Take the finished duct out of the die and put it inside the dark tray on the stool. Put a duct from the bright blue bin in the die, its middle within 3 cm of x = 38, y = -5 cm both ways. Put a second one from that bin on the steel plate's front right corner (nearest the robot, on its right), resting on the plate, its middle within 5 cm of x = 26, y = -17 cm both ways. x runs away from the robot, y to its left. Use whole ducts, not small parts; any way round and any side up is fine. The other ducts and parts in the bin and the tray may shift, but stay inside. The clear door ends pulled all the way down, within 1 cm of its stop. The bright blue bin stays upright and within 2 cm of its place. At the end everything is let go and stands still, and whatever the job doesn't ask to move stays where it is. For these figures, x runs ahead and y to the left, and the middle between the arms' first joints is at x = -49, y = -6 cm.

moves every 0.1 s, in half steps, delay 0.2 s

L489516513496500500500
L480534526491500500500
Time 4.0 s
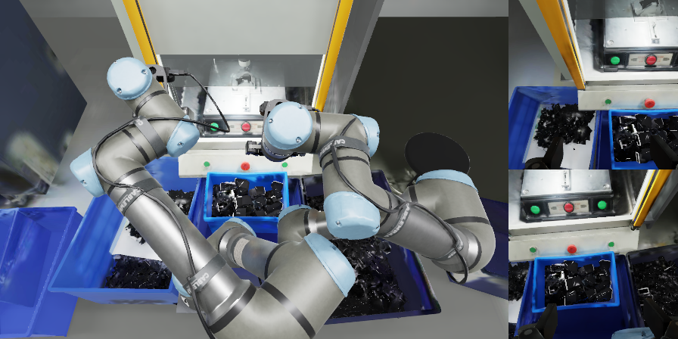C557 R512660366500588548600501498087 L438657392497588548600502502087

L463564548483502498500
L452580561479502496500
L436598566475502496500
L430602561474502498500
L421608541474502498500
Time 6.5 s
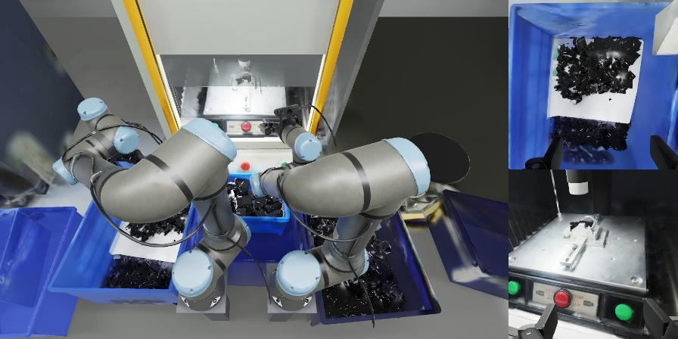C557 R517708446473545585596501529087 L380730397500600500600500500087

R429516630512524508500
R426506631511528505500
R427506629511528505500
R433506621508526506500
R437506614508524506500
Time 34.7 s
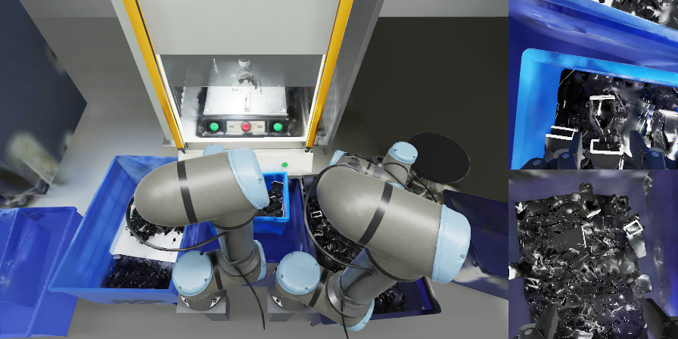C557 R610752375500600500600500500087 L467769386500600500478500598052

L495564497
L496554498
L498544499
L500536500
L501534498
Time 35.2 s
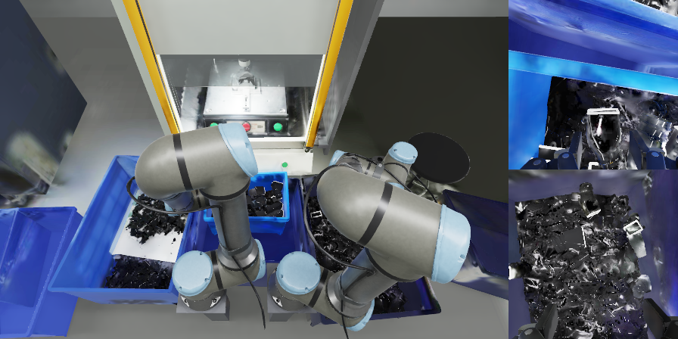C557 R610752375500600500600500500087 L466781387500600500478500598052

L501520498500500500460
L501508498500500500460
L501500498500500500460
L501500498500500500460
L501500498500500500460
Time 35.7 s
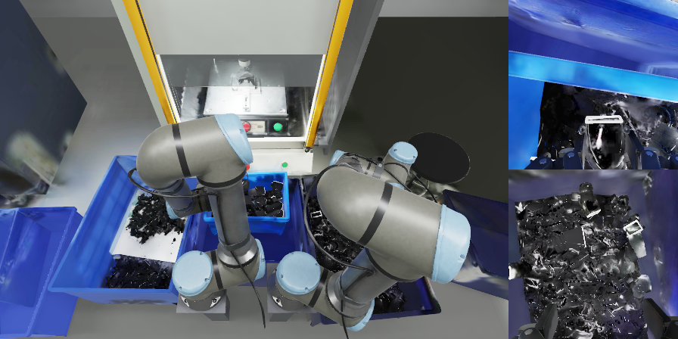C557 R610752375500600500600500500087 L466786387500600500478500598045

L500500500500500500460
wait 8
L500488500
L500476500
L501458503
L503450504
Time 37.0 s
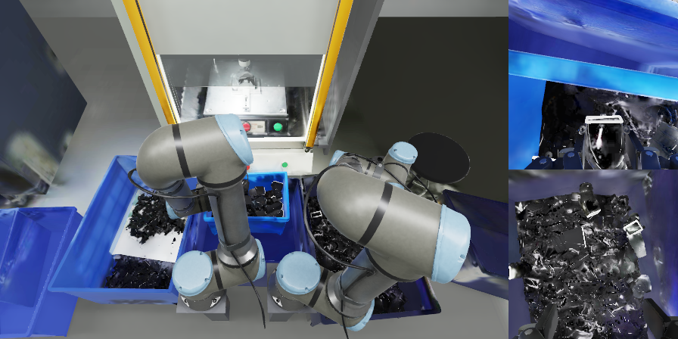C557 R610752375500600500600500500087 L466785386500600500478500598045

L509426509
L513408513
L513412515
L510430512
L504466504
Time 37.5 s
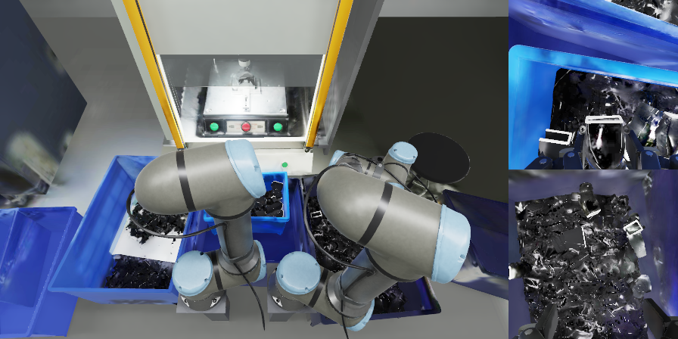C557 R610752375500600500600500500087 L468770388500600500478500598045

L503484504
hold
hold
L511484514509502500490
L522466529517506502490
L540434555531510504490
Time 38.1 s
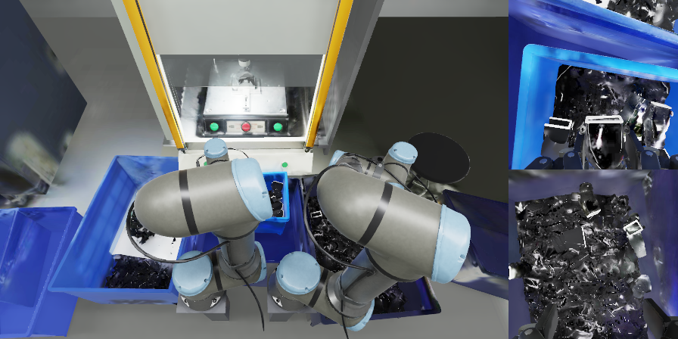C557 R610752375500600500600500500087 L469764389500600500478500598045

L551416568538514505490
L561402588546516507490
L566402593548516506490
L567408603550512507490
L570414606549510504490
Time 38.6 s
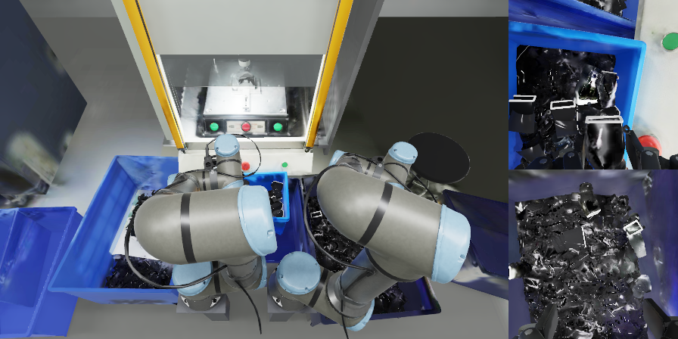C557 R610752375500600500600500500087 L479748403497596527488473596045

L571426613549508504490
L572432616550508503490
L571438618548508502490
L570438620546508503490
L568448623539506502490
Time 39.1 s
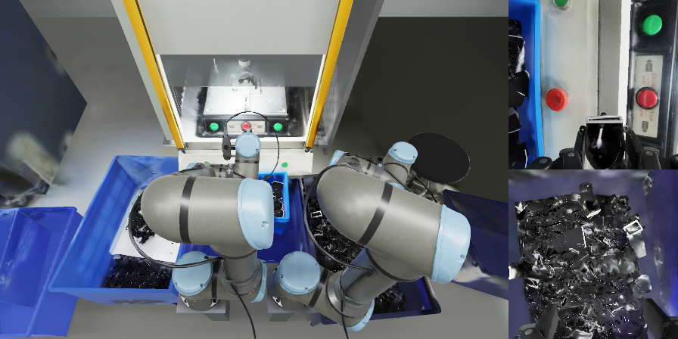C557 R610752375500600500600500500087 L495729428498578562496438578045

L566454629535504502490
L559468634524502501490
L552476638517502502490
L545490638509502500490
L541496639
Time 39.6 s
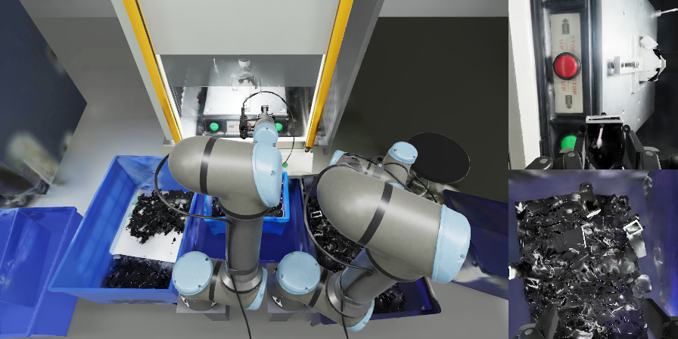C557 R610752375500600500600500500087 L510718458500558581500419558045

L530510611496500500490
L524520583493500501490
L512532539488500501490
L505534516488500501490
L500524500491500500490
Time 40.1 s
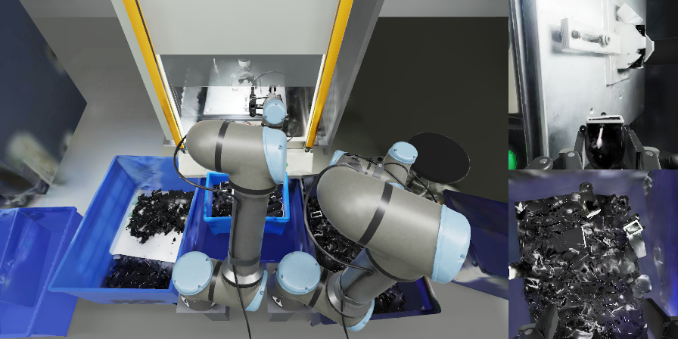C557 R610752375500600500600500500087 L517719483500558581500419558045

L499512502
hold
hold
hold
L500500500500500500514
L500500500500500500513
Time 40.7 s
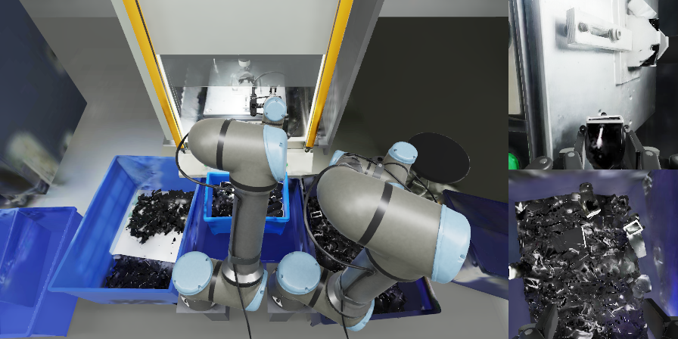C557 R610752375500600500600500500087 L517723484500562579500421562045

L500500500500500500513
L500500500500500500509
hold
hold
hold
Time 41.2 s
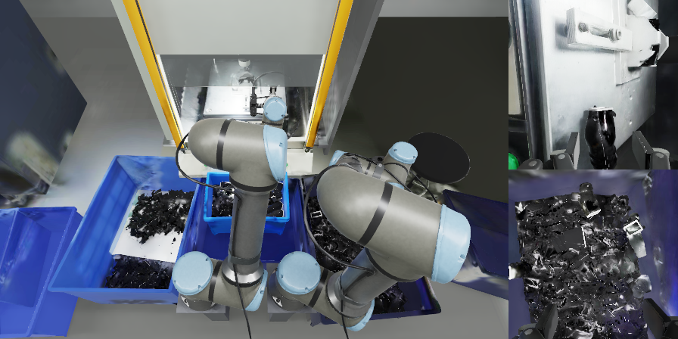C557 R610752375500600500600500500087 L517723484500562579500421562058

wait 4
L501486480504500500500
L501470462509500500500
L500458428511500501500
L500456411509500500500
L498462378502498496500
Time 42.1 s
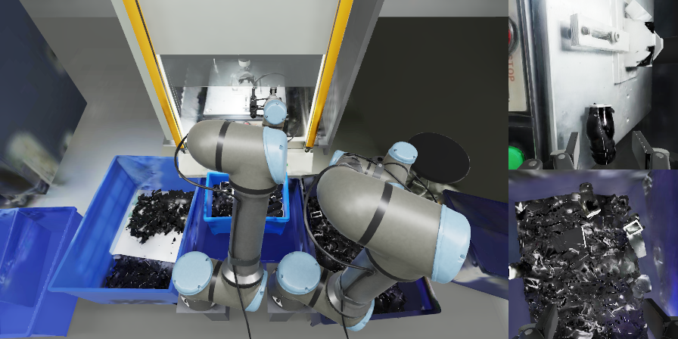C557 R610752375500600500600500500087 L517720480500559581500419559058

L498468360495496493500
L503456354485484481460
L509440360480474472460
L516422378475462461460
L517418390475458456460
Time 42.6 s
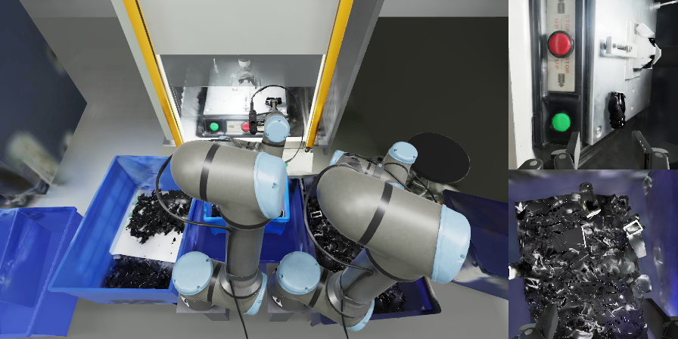C557 R610752375500600500600500500087 L517711452499562578491422562049

L519414427476452454473
L519414449480448454484
L519418480483446458500
L518422491485444459500
L517424506485444459500
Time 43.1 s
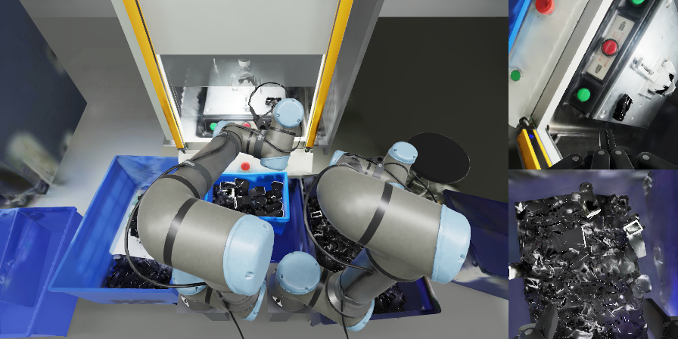C557 R610752375500600500600500500087 L521693433497576565444445562000

L517424511485442459500
L517424515486442460500
L516428517486442460500
L517430520486444460500
L515432523486444462500
